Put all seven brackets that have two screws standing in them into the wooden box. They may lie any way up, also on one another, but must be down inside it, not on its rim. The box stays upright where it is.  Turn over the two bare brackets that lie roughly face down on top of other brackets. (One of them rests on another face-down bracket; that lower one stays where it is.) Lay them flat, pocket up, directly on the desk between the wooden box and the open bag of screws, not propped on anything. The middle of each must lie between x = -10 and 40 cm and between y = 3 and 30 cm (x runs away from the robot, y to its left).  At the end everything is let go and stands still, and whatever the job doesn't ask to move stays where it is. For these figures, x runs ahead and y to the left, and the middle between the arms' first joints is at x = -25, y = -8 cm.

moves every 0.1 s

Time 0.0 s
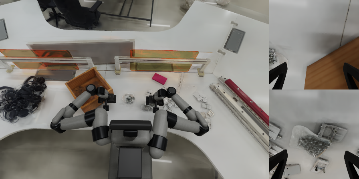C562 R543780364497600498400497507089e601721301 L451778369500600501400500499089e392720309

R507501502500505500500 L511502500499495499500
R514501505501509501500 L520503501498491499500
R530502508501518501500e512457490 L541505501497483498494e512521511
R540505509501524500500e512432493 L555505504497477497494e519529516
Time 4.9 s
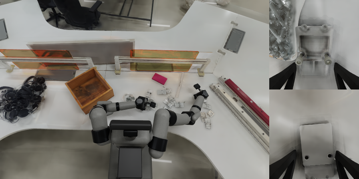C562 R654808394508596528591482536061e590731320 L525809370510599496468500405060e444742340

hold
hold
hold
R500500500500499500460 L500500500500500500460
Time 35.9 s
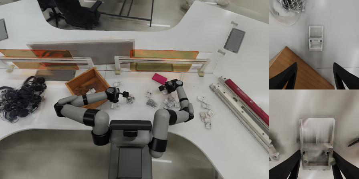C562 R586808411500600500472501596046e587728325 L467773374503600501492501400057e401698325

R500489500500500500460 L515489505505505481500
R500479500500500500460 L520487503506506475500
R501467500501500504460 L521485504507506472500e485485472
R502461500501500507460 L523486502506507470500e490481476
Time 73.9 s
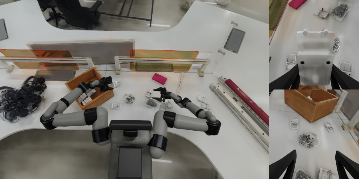C562 R541760379411535527521478595061e604694297 L459757396570568520516513402044e390694309

R535528499483514476500 L433502512485483523490
R536528499483515477500 L433502513485483523490
R536528498483515477500 L435502513485484523490
R537529498483515478500 L439501513486484522490
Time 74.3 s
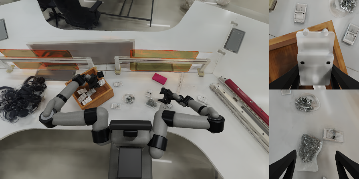C562 R556773378434569530536494593061e601681298 L430759402536592516538502408044e392692311

R536528499483515478500 L440502514486484521490
R534526500484515478500 L448507515486484520490
R532526498484514478500 L456512515486485519490
R528528496483514479500 L473519515491491512490
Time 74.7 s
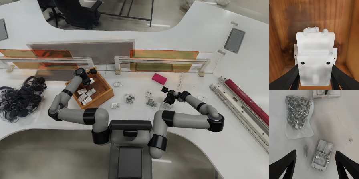C562 R573782378468592522555499584061e602685299 L406764408504600502558500418044e396700322

R525529495483515480500 L481520517496495506490
R521528494484513483500 L485537519498498503490
R516529491485513487500 L489554522
R505522495489511492500 L499560519
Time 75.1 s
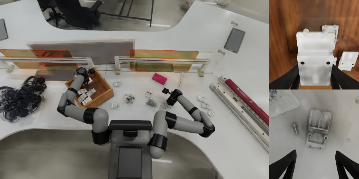C562 R583794374495600502569502573061e604713299 L399779416498600500560501420044e403709330

R502506506495506495500 L502556516
R507493513501503495500 L501541511
R503497504 L502529507
R497503497e500495502 L502524503
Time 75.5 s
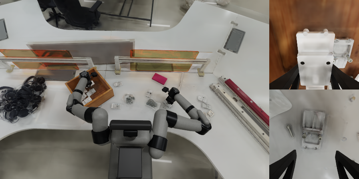C562 R584793377500600501572499570061e602716303 L400795420499600499560500420044e409719336

R499503497e500494502 L501522501
L500514500
R501498501 L500506499
hold
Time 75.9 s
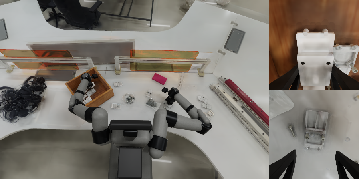C562 R584794377500600500572500570061e602715303 L400800419500600499560499420044e411721336

L498499502
L498499501
L498499502
hold
R500501498
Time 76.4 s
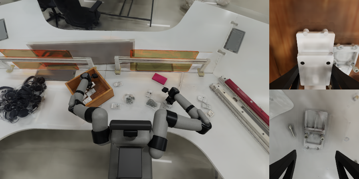C562 R584793377500600500572500569061e602715303 L400799420499600499560500420044e411721336

R500502499
hold
hold
hold
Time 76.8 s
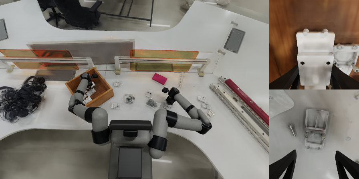C562 R584794376500600500572500569061e602715303 L400799420499600499560500420044e411721336

hold
hold
R499509500500503500500 L500500500500500499514
R499519500500506501500 L500500500500500499514
R498527498500506501500 L501500499500499500513
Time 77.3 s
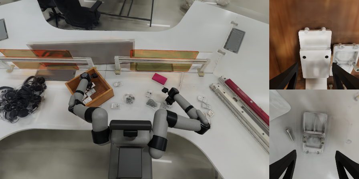C562 R584798377499600500575500567061e601719304 L400799420499600500560500420055e411721336

R498531496499505500500
R500526498
R499522498
R499513498
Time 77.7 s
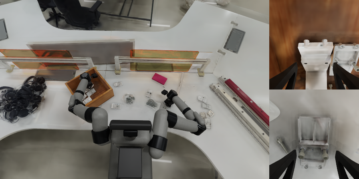C562 R584807376500600500577500564061e599726304 L400799420499600500560500420056e411721336

R498506499
R499502500
R499502499
R499502499
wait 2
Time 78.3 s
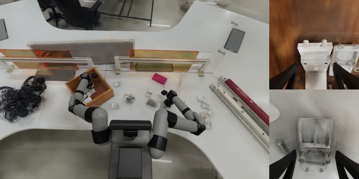C562 R584808376500600500577500564061e599726304 L400799420499600500560501420056e411721336

hold
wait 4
R500500500500500500460 L500491500
R500500500500500500460 L500481500
R500490500500500500460 L500461495
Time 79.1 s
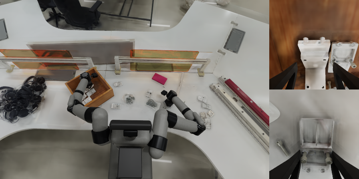C562 R584808376500600500577500564044e599726303 L400795419499600500560501420056e409718335

R500479500500500500460 L501446490
R501471500501499502460 L501436484
R504466503504498503460 L501434478
R504471501506495506490 L509447478500501499500
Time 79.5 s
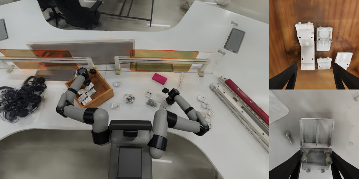C562 R583797378496600505575500566044e602719301 L403771413499600501560501420056e400705327

R500480496505493508490 L515458481
R495484493507491511490e511432494 L525471483505506492500
R488481495510488514490e499392511 L533478485510511484500
R479471500514487516490e489397512 L537485484513514482500
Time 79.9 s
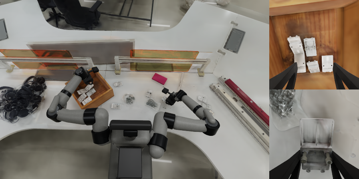C562 R576791376474595515563505577044e605698298 L416757407517598511551501414056e394696317

R472463505517486517490e485424505 L546493480513515481500
R464463506518485518490 L556497479513516479500
R456466508519483520490 L555497482513515479500
R456471504518483520490 L553493485515515479505
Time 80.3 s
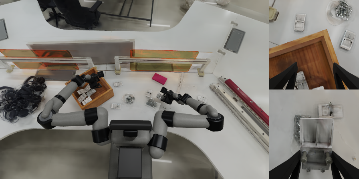C562 R560778379444577530545497589044e601682299 L440754400551584521530506405057e390688307

R457473504518483520490 L556492484515516479505
R456472505518483521490 L557494483514516479500
R455474504517483522490 L558493484514516478500
R454475502517483522490 L560492484515517477500
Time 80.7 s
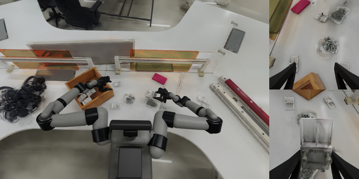C562 R542767381418549530525483595044e603694298 L463750392578558521511520403061e390690306

R453473505518483522490 L562492484515517477500
R453473504518483523490 L563492483515517477500
R453472504518483524490 L564490483515517477500
R457473503517485522490e477580504 L558490485514515478500e514566515
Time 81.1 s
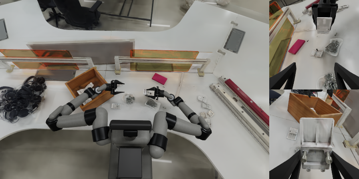C562 R524758382403515516510464593044e602723296 L488746385596526509498538407061e391711310

R460471505517486521490e469565513 L552490487513514479500e521564515
R471476505513490514490 L538493491510511486500
R479480505510493510490 L527491495508508490500
R491489502505496504490 L512498497504504496500
